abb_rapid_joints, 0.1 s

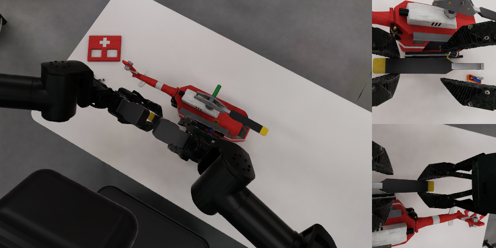R joints -44 -38 72 -124 -11 60 28, 372 23 186, 21 50 -84, 97 -1 25, 40. L joints -42 58 -74 -120 11 36 -28, 381 97 146, 23 -50 -84, -97 0 -26, 23. Camera 168 -121 1179, 23 13 -97, 49 -87 0
T_ROB_R: MoveAbsJ [-44.3,-38.2,72.0,-124.4,-11.1,60.1,28.1], vmax, fine, tool0;
T_ROB_R: g_MoveTo 40.2;
T_ROB_L: MoveAbsJ [-42.2,58.5,-74.3,-119.7,11.5,35.7,-28.5], vmax, fine, tool0;
T_ROB_L: g_MoveTo 23.5;

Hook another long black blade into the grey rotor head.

T_ROB_R: MoveAbsJ [-44.2,-37.4,72.4,-122.9,-10.8,59.4,27.9], vmax, fine, tool0;
T_ROB_R: g_MoveTo 41.1;
T_ROB_L: g_MoveTo 0.0;
